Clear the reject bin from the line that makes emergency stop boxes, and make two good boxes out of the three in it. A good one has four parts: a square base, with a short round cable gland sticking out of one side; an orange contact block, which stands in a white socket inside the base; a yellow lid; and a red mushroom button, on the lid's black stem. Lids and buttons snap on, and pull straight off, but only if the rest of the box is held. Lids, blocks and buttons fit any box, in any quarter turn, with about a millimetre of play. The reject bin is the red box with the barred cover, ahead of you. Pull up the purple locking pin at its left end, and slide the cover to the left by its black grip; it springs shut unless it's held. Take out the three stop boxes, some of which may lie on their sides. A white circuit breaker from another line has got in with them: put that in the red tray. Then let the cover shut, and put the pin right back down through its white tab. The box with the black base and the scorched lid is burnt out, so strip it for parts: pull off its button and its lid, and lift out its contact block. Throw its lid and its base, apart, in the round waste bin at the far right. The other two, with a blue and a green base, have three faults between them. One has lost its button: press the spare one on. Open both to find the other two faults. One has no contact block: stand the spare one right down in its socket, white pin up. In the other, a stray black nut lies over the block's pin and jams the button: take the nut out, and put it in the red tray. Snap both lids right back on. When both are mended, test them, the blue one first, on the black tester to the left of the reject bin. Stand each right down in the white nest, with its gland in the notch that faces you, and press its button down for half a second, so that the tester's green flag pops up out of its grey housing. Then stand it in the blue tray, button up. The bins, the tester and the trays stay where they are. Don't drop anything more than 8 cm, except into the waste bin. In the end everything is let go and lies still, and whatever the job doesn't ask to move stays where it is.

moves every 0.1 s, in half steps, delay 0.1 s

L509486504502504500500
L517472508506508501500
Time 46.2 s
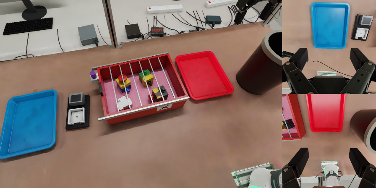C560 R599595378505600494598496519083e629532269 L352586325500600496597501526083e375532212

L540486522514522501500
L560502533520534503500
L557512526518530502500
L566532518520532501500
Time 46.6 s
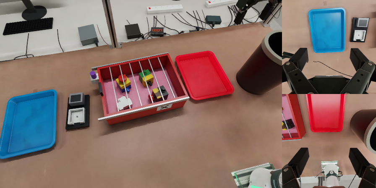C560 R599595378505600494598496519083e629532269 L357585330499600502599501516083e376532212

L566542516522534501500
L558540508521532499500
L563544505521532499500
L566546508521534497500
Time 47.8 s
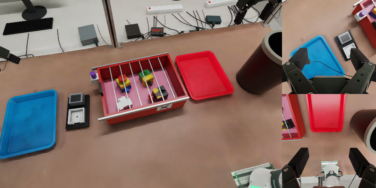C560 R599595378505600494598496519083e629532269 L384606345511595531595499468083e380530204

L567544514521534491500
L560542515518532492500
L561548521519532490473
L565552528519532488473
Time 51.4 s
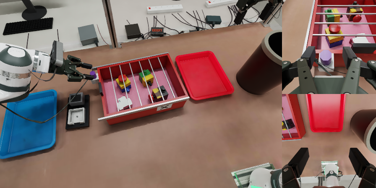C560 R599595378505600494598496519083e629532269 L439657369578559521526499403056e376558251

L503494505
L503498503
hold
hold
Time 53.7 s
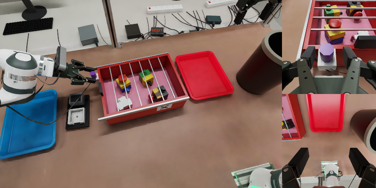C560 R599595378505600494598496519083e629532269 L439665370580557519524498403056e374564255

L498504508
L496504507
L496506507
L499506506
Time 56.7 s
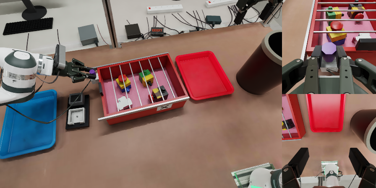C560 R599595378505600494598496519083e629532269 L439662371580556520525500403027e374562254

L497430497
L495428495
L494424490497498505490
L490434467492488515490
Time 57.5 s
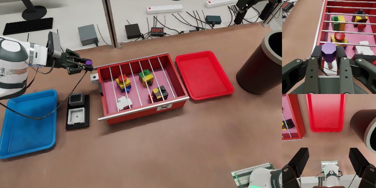C560 R599595378505600494598496519083e629532269 L439647371573563528536500407027e378552245

L468516389475464541490
L465520392475462541490
L464520396474462539490
L465520399474462537490
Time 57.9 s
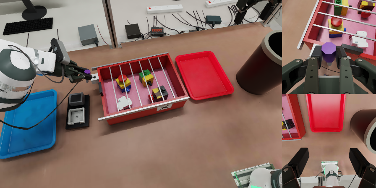C560 R599595378505600494598496519083e629532269 L437651359553578532553498415027e385543235

L467520401475462535490
L466520405473462533490
L465520407474462531490
L465520407472460528490
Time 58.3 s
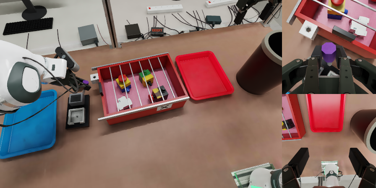C560 R599595378505600494598496519083e629532269 L434656348533590528568497427027e389539228

L466522405471460528490
L466522405469462527490
L465522407467462525490
L465524409467462525490
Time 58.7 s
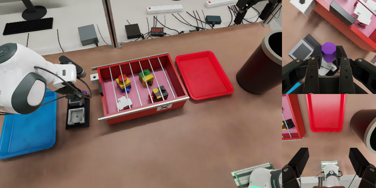C560 R599595378505600494598496519083e629532269 L432662336517597518581497442027e391538225

L464524411467462525490
L465524415466462522490
L466526420466462522490
L467530426464462522490
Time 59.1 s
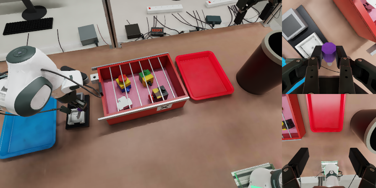C560 R599595378505600494598496519083e629532269 L429667323506600502591495459027e392538224

L467534432464462522490
L468540437464462520490
L472544439463462518490
L476548438461460515490
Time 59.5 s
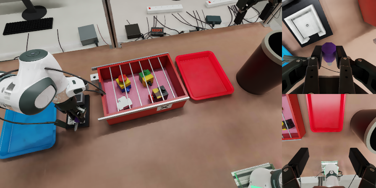C560 R599595378505600494598496519083e629532269 L426673311500599483597496477027e394540227

L480550438460460511490
L481552442459460508490
L483554444459460506490
L482554454460460505490
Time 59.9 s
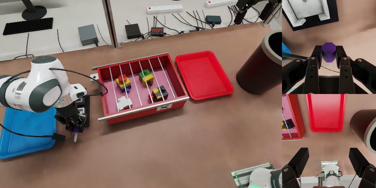C560 R599595378505600494598496519083e629532269 L424682301501593464600497497027e395544234

L486550466462462503490
L487536476469470501490
L491528487477476503490
L494520492483482502490
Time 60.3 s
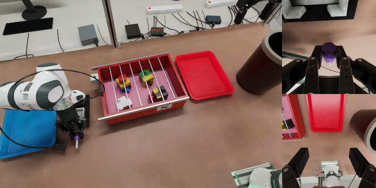C560 R599595378505600494598496519083e629532269 L422691295509586450599497513027e396551242

L498514493485486502490
L498510491487488503490
L498502493489490503490
L497496495491492504490
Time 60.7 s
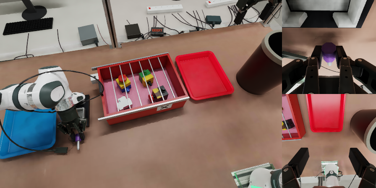C560 R599595378505600494598496519083e629532269 L422695294512584446598498519027e396555246

L495490495493494502490
L495488497493494502490
L495486495495496503490
L495492495495496503490
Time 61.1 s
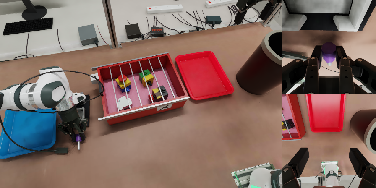C560 R599595378505600494598496519083e629532269 L422696294513583445598498520027e396556247

L495502497495496503490
L497504497
L499510498
L500514498
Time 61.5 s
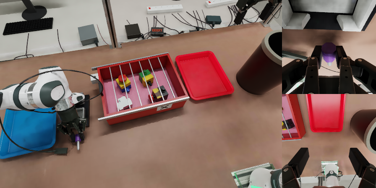C560 R599595378505600494598496519083e629532269 L422696294513582445598499521027e396556247

L500512498
L500508498
L500504500
hold
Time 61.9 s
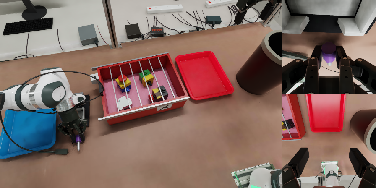C560 R599595378505600494598496519083e629532269 L422698294513582444598500521027e396557248

hold
hold
hold
hold
hold
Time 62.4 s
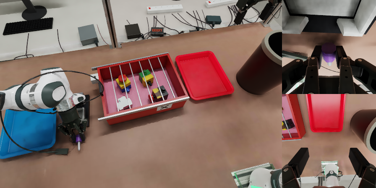C560 R599595378505600494598496519083e629532269 L422697294513582444598500522027e395557248

hold
hold
L496502499500502500524
L496502499500502500524
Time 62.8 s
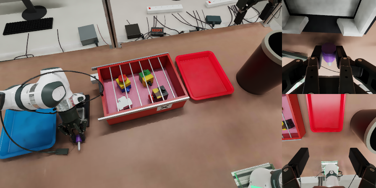C560 R599595378505600494598496519083e629532269 L422697294513582444597500522027e395557248

L496500501500502500524
L496500501502502500516
L496500501502502500505
hold
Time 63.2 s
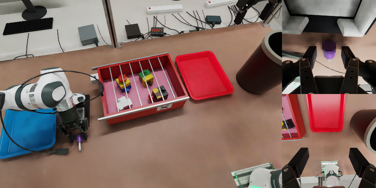C560 R599595378505600494598496519083e629532269 L422698294513582444597500522051e395557248

hold
hold
hold
hold
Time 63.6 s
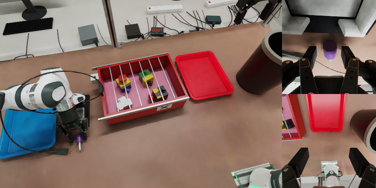C560 R599595378505600494598496519083e629532269 L422698294513582444598500522051e395557248

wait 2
L500482498
L500462498
L500436498
L501412496
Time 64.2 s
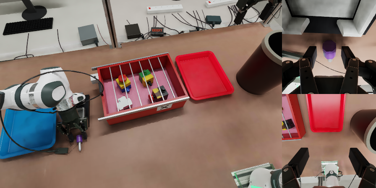C560 R599595378505600494598496519083e629532269 L422696295513582445598499522051e395556247

L503398503508498502500
L507392512513498505500
L515392524519496507500
L523396530521496507500
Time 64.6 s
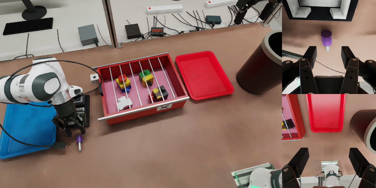C560 R599595378505600494598496519083e629532269 L423684299512585449598498521051e394551242

L534400545522494510500
L541406560524494510500
L549414578524494510500
L553422593525496508500
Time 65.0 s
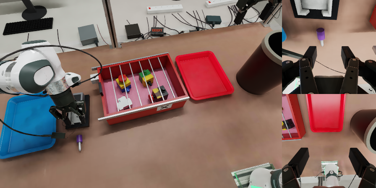C560 R599595378505600494598496519083e629532269 L427669308510591461598498522051e393545235

L553436593523496508500
L550448591521496507500
L543464576517496506500
L543474578517496508500
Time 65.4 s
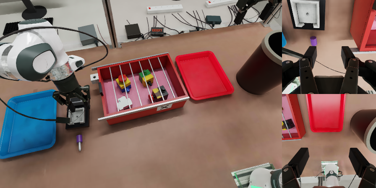C560 R599595378505600494598496519083e629532269 L434657320508596473597498523051e395544234

L543480583517494508500
L543484576515494508500
L546486579517496506500
L549488586519496507500
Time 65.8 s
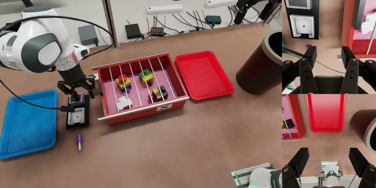C560 R599595378505600494598496519083e629532269 L438653331506598482597499524051e397546236

L543492575515496506500
L545508577517496508500
L544522581518496509500
L540528572517494506500
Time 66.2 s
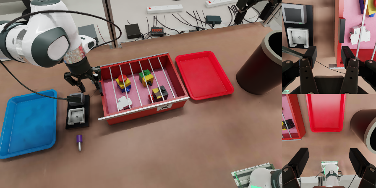C560 R599595378505600494598496519083e629532269 L444651342504600492597498524051e400550239

L532542553513496505500
L522550536509496506500
L513542524507496506500
L509526515505496505500
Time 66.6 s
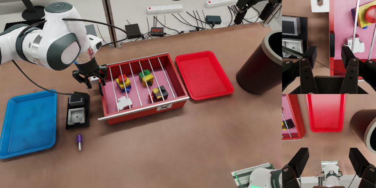C560 R599595378505600494598496519083e629532269 L447656349502600498597498524051e402553242

L508512510503496503500
L505510505
L505518505
L503526503
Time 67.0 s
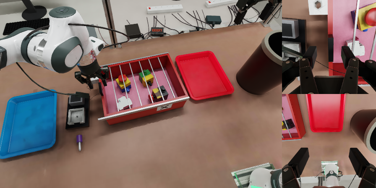C560 R599595378505600494598496519083e629532269 L448658350502600500597498525051e403555243

L504532501
L504534499
L504532499
L503530497
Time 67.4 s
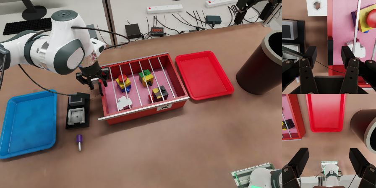C560 R599595378505600494598496519083e629532269 L448661350502600500597498525051e403556244

L503528497
L503526495
L503520495
L503516495
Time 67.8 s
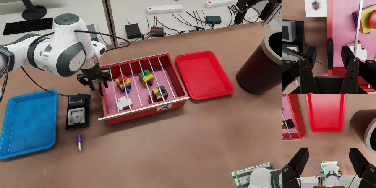C560 R599595378505600494598496519083e629532269 L448664351502600500597498525051e404557245

L503512495499496504466
L503510495499496504466
L503508495499496504467
L503508495500496502482
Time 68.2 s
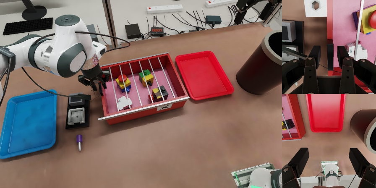C560 R599595378505600494598496519083e629532269 L448665351502600500597498525028e404557245

L503506495
L501506496
L499504498
hold
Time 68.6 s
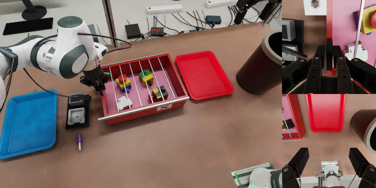C560 R599595378505600494598496519083e629532269 L449666350500600500597500526017e405558245

hold
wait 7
R492484500502500500500 L481498493
R484470500504498501500 L462498489
R456480502512496501500 L435498480
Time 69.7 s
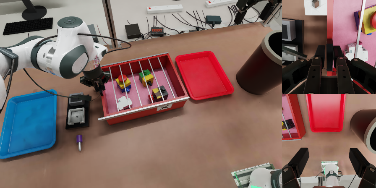C560 R599594378505600494598496520083e629532269 L448666350500600500596500527017e405557245

R430494501518494502500 L416496473
R439502497516496502500 L430494475
R436520491518496500500 L429492470
R439532489522498501500 L429492470
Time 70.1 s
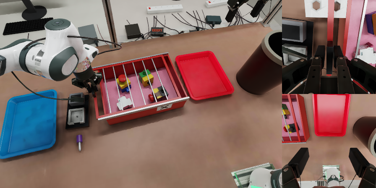C560 R589594380503600501597497523083e628532268 L438667349500600500596500528017e401554243

R454530487520498501500 L443492474
R453534482521498499500 L437492472
R450536484523496499500 L431492471
R460530486521498499500 L441492473
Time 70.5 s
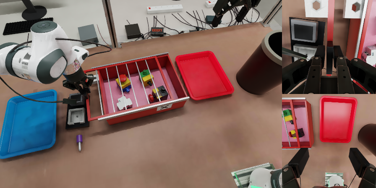C560 R579599380500600509597498525083e627531265 L429667346500600500596500528017e398550240

R454536485521498499500 L435492472
R450538486523498499500 L431490471
R458532488521498499500 L443490474
R454536487523496499500 L437490472
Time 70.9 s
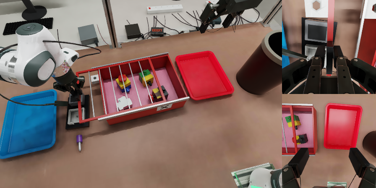C560 R569605380498598518596497527083e627531262 L419667344500600500596500528017e395547238

R450538488525496500500 L433490471
R458530488521498499500 L443490474
R454534487523496499500 L437490472
R447536489522496501500 L435490472
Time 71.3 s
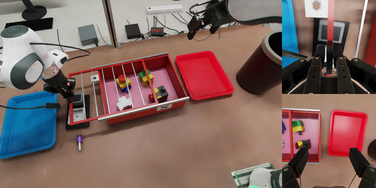C560 R559612380496596527595496530083e626531261 L410667341500600500596500529017e391545235

R457530491520496501500 L443490474
R451536490520496501500 L439490473
R444540494522496501500 L435490472
R449536498520496503500 L445490474
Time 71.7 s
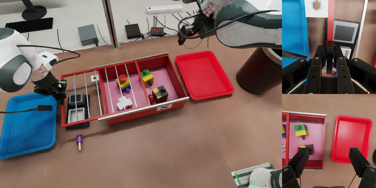C560 R551617379493593536595495532083e625531261 L400667339500600500596500529017e388543233

R441544498519496505500 L439490473
R434550502521496505500 L435490472
R441544504519496505500 L443490474500506498500
R434550500517494504500 L439490473
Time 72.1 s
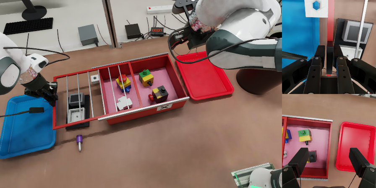C560 R542623379490589545594493533083e623531262 L391667336500600500596500529017e386541231

R430552501519494505500 L437490472
R437544503517496504500 L445490474
R430548499517494506500 L441490473
R426550500519494507500 L437490472
